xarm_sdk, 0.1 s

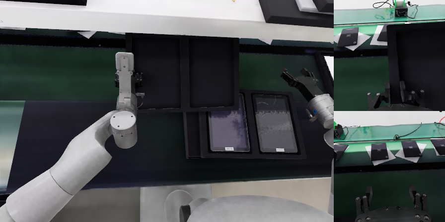R 471 -321 265, 94 0 -33, 0 -100 -1, 71. L 494 255 204, 91 2 -42, 2 -100 0, 19. Camera 157 198 753, 33 -12 -94, -5 -99 11
right.set_servo_cartesian([470.7, -320.8, 264.8, -178.9, -70.7, -1.3])
right.set_gripper_position(850)
left.set_servo_cartesian([494.3, 254.8, 203.7, -179.8, -65.2, 0.9])
left.set_gripper_position(233)

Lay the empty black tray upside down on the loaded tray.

right.set_servo_cartesian([470.8, -320.7, 264.8, -178.7, -70.6, -1.5])
left.set_servo_cartesian([498.3, 224.3, 210.5, -181.7, -66.8, 1.9])
left.set_gripper_position(0)
